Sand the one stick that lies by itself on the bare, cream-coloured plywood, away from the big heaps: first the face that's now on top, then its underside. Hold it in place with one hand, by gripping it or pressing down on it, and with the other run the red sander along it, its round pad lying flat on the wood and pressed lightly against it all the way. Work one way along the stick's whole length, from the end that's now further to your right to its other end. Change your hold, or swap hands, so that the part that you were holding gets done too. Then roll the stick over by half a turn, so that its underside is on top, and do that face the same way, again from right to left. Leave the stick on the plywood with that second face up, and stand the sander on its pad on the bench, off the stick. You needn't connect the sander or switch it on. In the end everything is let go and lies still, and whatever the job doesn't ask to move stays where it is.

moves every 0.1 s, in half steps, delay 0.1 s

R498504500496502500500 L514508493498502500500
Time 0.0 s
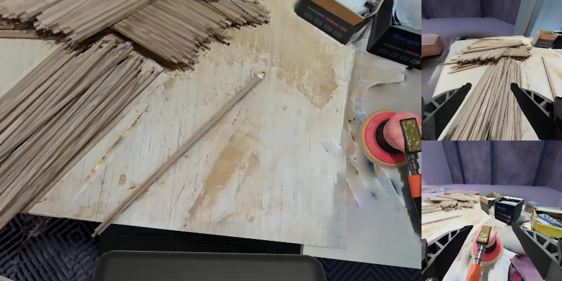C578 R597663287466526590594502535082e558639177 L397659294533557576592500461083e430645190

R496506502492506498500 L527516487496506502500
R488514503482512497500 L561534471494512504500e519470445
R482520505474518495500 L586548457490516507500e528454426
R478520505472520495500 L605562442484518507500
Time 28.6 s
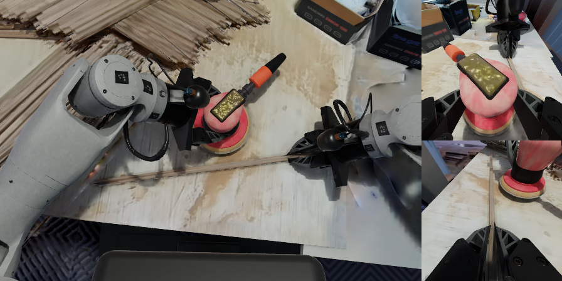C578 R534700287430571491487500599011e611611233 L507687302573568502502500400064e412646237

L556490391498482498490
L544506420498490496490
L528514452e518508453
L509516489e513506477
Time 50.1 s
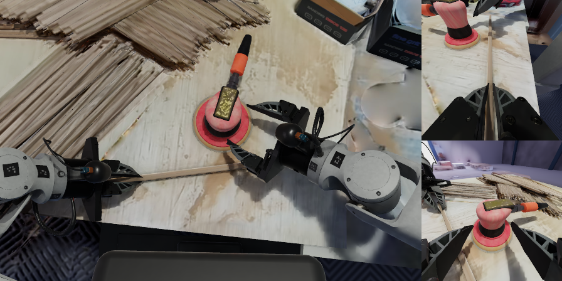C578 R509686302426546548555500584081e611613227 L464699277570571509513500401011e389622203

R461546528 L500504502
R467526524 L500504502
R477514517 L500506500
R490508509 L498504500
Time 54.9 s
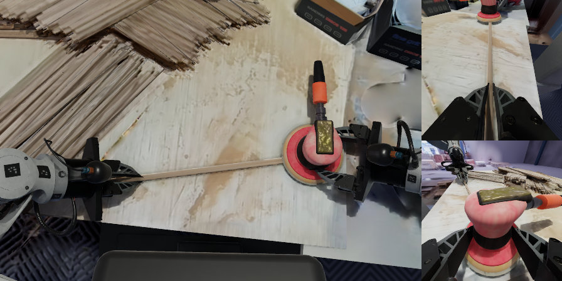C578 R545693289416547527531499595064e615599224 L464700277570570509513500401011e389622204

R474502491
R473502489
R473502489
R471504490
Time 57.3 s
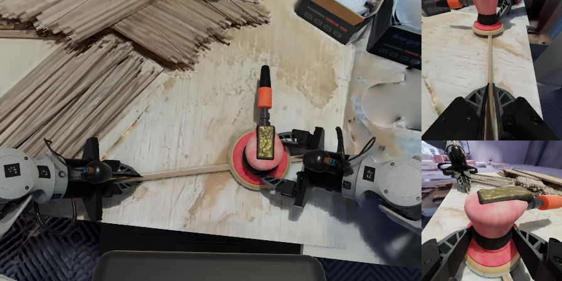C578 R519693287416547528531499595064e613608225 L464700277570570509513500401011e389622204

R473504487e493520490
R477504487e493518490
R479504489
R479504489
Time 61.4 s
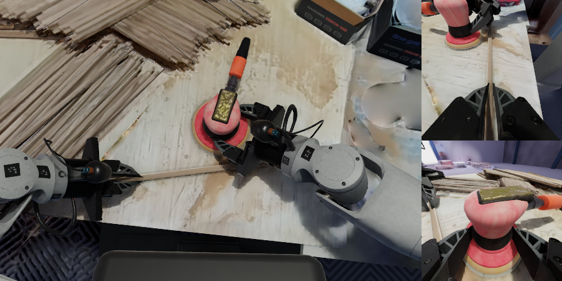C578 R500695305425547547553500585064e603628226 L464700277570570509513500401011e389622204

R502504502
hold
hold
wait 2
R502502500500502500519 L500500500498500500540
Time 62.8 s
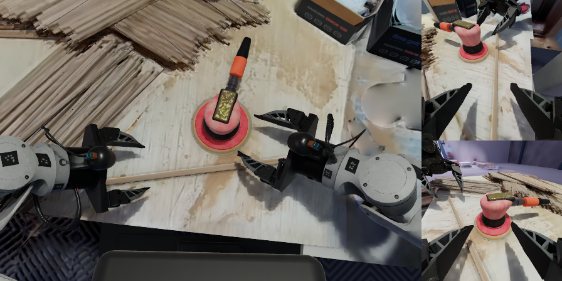C578 R516686295422549538543499590080e613609223 L470687283568571515523499403082e389623204

R599524477494444470500 L604448571506476492500
R595524481495446472500 L602448567506476492500e572586536
R591522483497448472500 L600450565506478492500e580584540
R564516491497464480500 L579458546504484492500
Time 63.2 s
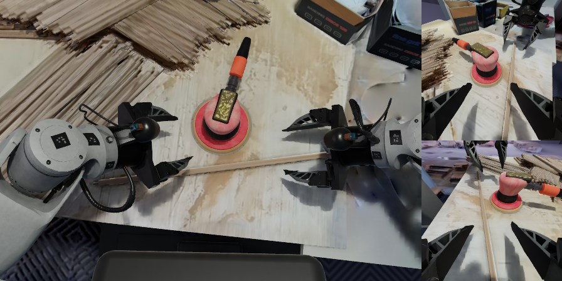C578 R535690287426567498496499600080e614604227 L489680297565570531543500410082e401638210

R542510498497480488500 L556466531504492492500
R520508497498492494500 L527480515502498496500
R510506499e498510496 L512490503
R504506498e498508494 L506494500
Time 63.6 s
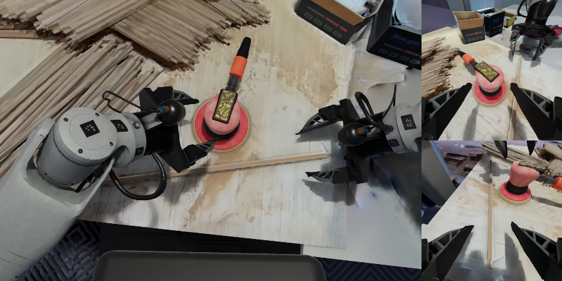C578 R540690287429570491487499599080e613606229 L496676301565568534546500411082e408644214

R504506496 L506496498
R504506494 L504496498
R504506494 L504496498
R504504498 L504496498
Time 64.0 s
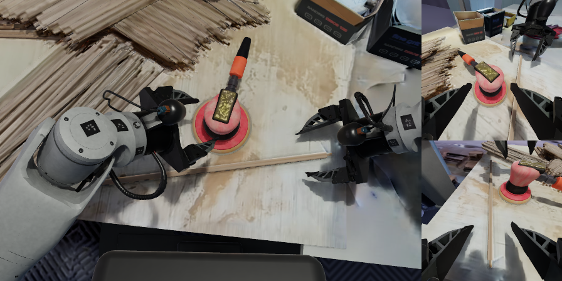C578 R540691287430570491487499599080e613607228 L496676301565568534546500411082e408644214

R504504498 L504496498
L502496500
hold
hold
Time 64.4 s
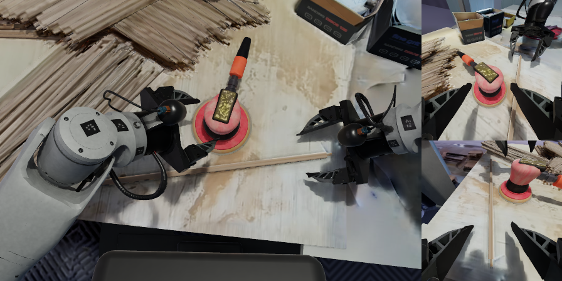C578 R540691287430571491487500599080e613607228 L496675301566567534546500411082e408644215

hold
hold
R496504500500500500460 L502508502
R494508498500500500460 L506514504
R484518497500500500464 L510532507
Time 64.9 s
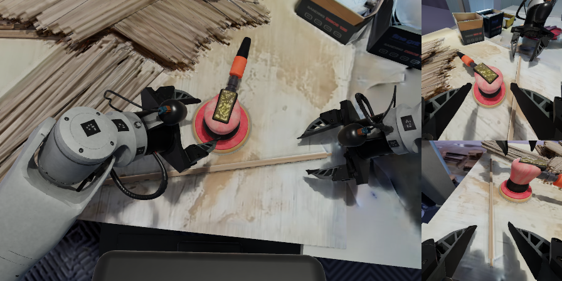C578 R540692287430571491487500599058e613608228 L497676301566567534546500411082e408645215

R478526497500500500483 L515544511
R472530495500500502493 L521552513
R474530495 L525552515
R480522495 L529546516
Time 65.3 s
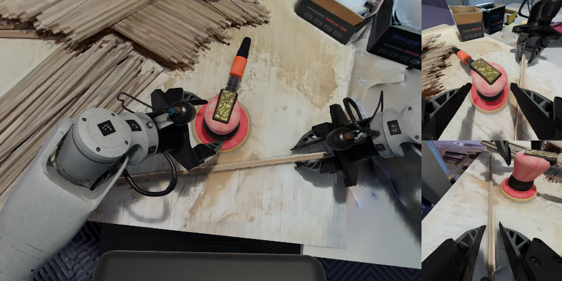C578 R536697286430571491487499599032e611612229 L501685304566567534546500411082e412647216

R486514499 L531540518
R492508500 L525528515e530516506
R496506500 L517518511e524512501
R498504500 L508508506
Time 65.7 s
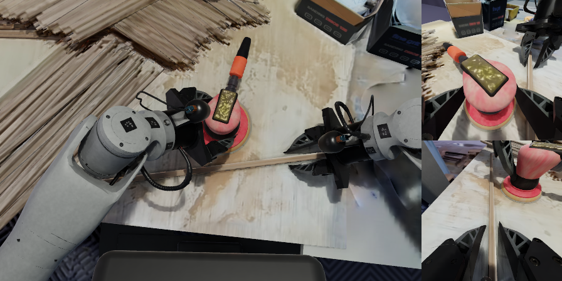C578 R535699286430571491487500599032e611614229 L506691306566567534546500411082e417650218

L502504502
hold
hold
hold
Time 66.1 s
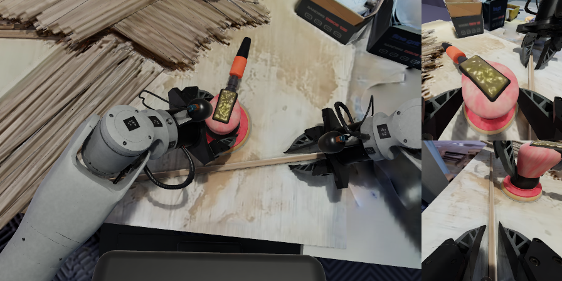C578 R535700286430571491487500599032e610614229 L506691307566567534546500411082e418650218

hold
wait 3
R500500500500502500468 L500502500500498500460
R500500500500502500468 L500500500500498500460
R502500500500500500481 L500500498500500500460
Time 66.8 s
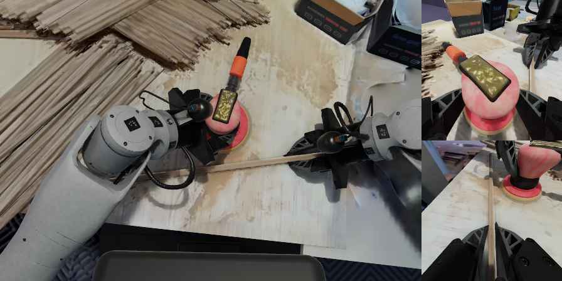C578 R534700286429570492488500599015e610614229 L506692307566567534546500411067e418650218

R502500500500500500490 L498500500500500500460
R502500500500500500490 L498500500500500500460
R502500500500500498490 L498500500500500500460
L498482500
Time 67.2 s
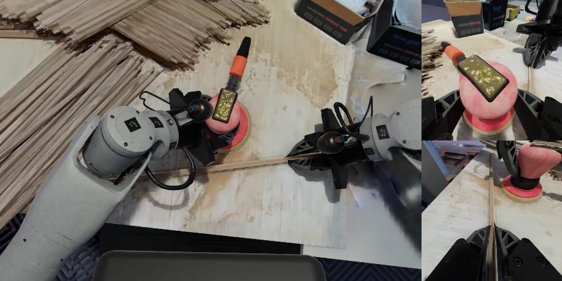C578 R534700286429570492488500599011e610614229 L506692306566567534546500411064e418650218

L500466500
L522458463502518498490
L544452428506538496490
L557468401504550498490
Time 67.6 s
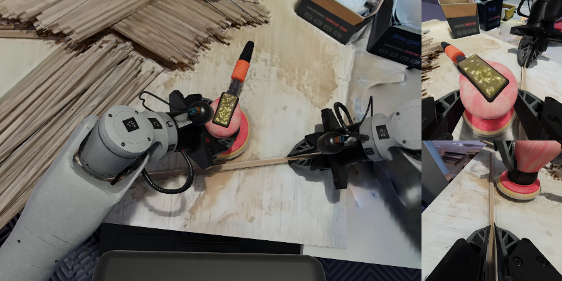C578 R534700286430571492488500599011e610614229 L508688301567568528540498408064e416649219

L555480399504552498490
L539498436504534498490e495498512
L521510473504514498490e508504496
L510512495
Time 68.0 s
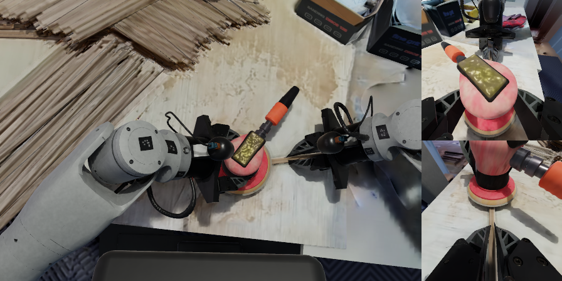C578 R534700286430571492488500599011e610614229 L516687284573568509513499401064e411647222

L510506495
L508500502
L506500502
L504498500
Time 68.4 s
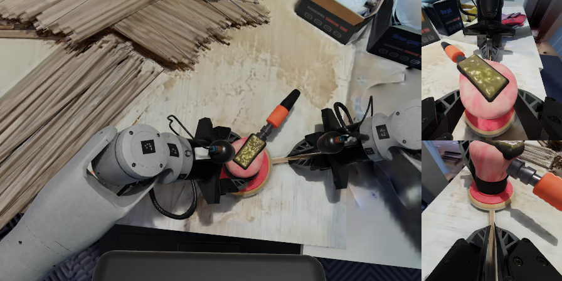C578 R534700286430571492488500599011e610614229 L516689284573568509512500401064e412648221

L504498500
L504498502
L504498502
L504498500
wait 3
L494498498
L482500497
L470500496
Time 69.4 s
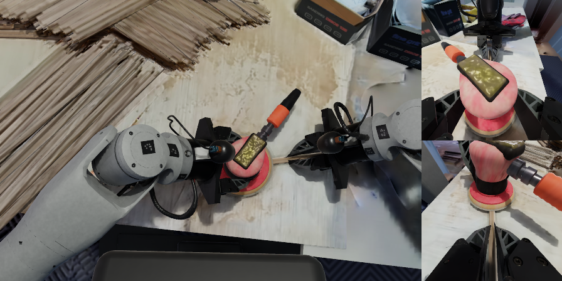C578 R534700286430571492488500599011e610614229 L516689284574567509512500401064e412648221

L464502496
L464502498
L464502498
L464502498
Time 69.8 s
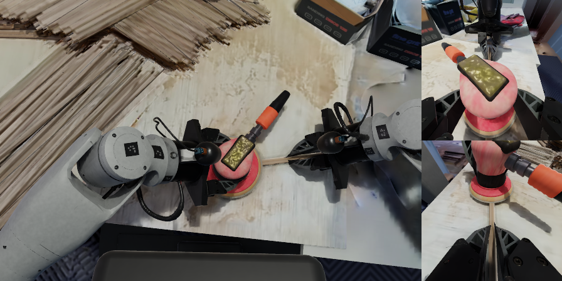C578 R534700286430571492488500599011e610614229 L510689283574566509512500401064e407645218

L464502496
L462502496
L462502496
L460504496
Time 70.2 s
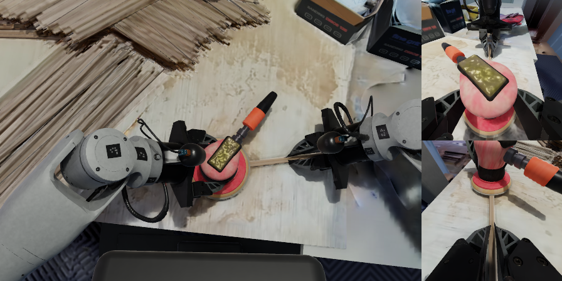C578 R534700286430571492488500599011e610614229 L504689282574566509512500401064e403642216

L460504496
L462502496
L464502496
L464504496
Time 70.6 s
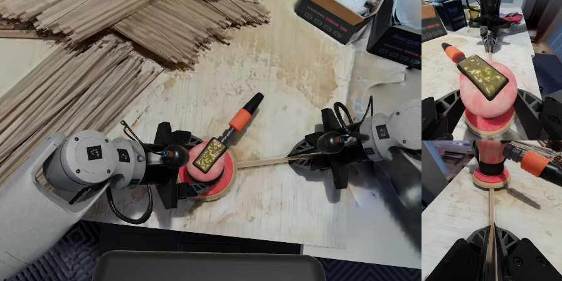C578 R534700286430571492488500599011e610614229 L498689282574566509512500401064e400638214

L464504496
L464504494e489484481
L464504494e489484481
L464504496
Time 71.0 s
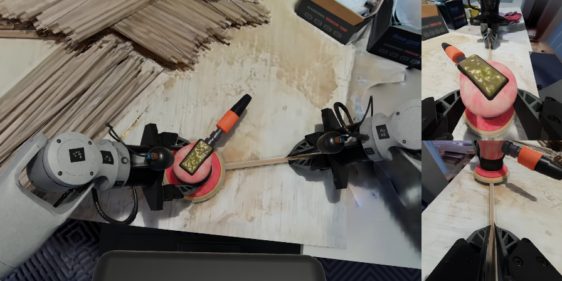C578 R534700286430571492488500599011e610614229 L492689281575566509512500401064e397635211

L464504496
L464504496
L464504496
L464504496
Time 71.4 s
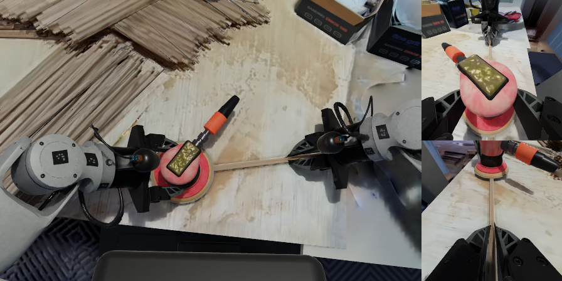C578 R534700286430571492488500599011e610614229 L486689280575566509512500401064e395632209

L464504496
L464504496
L460504496
L460504496
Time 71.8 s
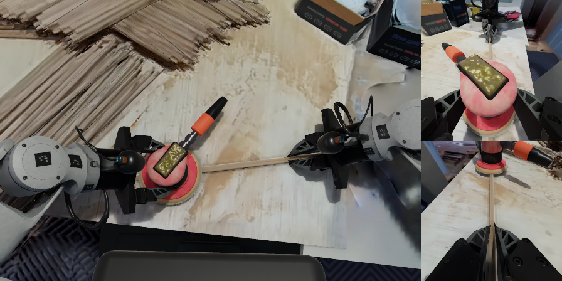C578 R534700286430571492488500599011e610614229 L480689280575566509512500401064e392628207

L462504496
L464504494
L460506494
L460506494
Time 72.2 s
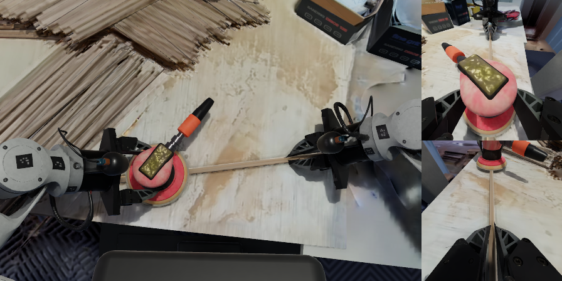C578 R534700286430571492488500599011e610614229 L474689279575566509512500401064e390625205

L462506496
L464506496e497490486
L462506496e499490486
L462506496
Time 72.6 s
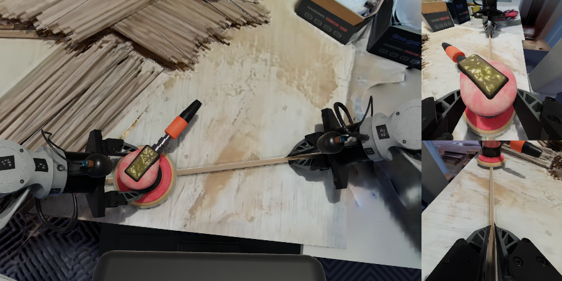C578 R534700286430571492488500599011e610614229 L468689278575566509511500401064e389622203

L462506496
L464506496
L464506496
L462506496
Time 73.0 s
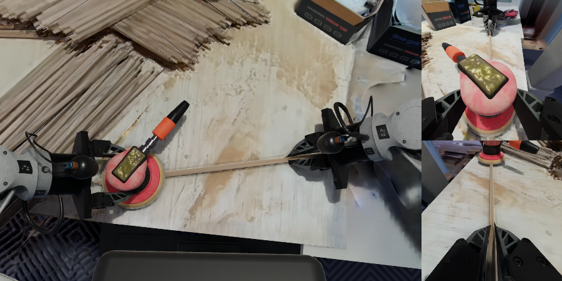C578 R534700286430571492488500599011e610614229 L462689278575566509512500401064e389620201

L462506496
L474506497
L474506497
L472506495
